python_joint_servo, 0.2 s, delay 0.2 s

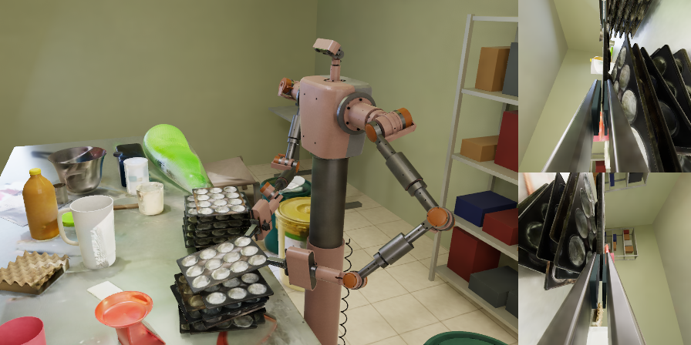R joints 111 -105 -136 -61 -33 4 -46, 448 195 207, 71 69 -13, 16 2 99, 3. L joints -73 -36 124 -87 -2 -47 55, 433 396 205, 60 -79 -8, -16 -2 -99, 3. Camera 949 1675 1035, -32 -88 -34, -94 35 0
right.servo_j([1.944, -1.827, -2.376, -1.063, -0.575, 0.073, -0.797])
right.gripper.move(0.003)
left.servo_j([-1.267, -0.628, 2.167, -1.523, -0.029, -0.829, 0.959])
left.gripper.move(0.003)

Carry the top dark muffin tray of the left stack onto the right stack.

right.servo_j([1.878, -1.702, -2.418, -1.315, -0.445, 0.170, -0.909])
right.gripper.move(0.000)
left.servo_j([-1.174, -0.615, 2.116, -1.721, -0.031, -0.712, 1.028])
left.gripper.move(0.000)
